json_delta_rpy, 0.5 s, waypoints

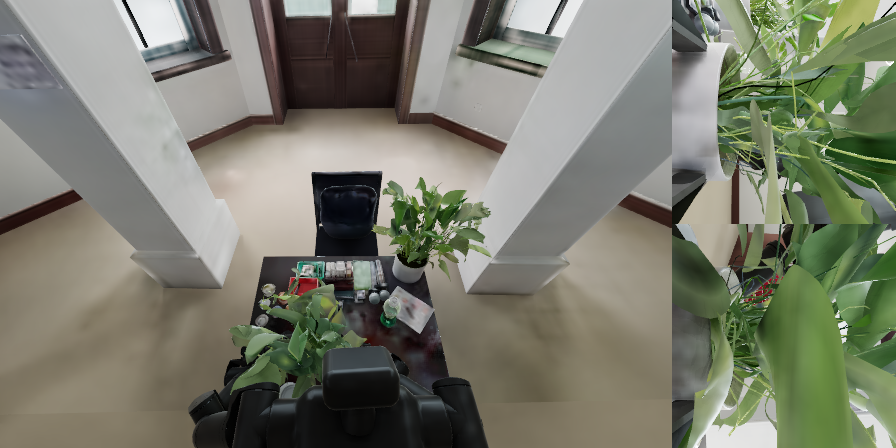R 257 104 157, 13 97 20, 99 -13 -1, 107. L 263 202 160, -1 -98 20, -100 1 0, 107. Camera -48 28 1284, 65 1 -76, -1 -100 -3

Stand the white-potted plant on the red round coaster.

{"right": {"position": {"x": -2.7, "y": 9.3, "z": -4.8}, "rotation": {"roll": 1.6, "pitch": -1.2, "yaw": 0.9}, "grip": 0.87}, "left": {"position": {"x": -0.7, "y": -5.4, "z": -13.2}, "rotation": {"roll": -0.7, "pitch": -0.7, "yaw": -0.5}, "grip": 0.87}}
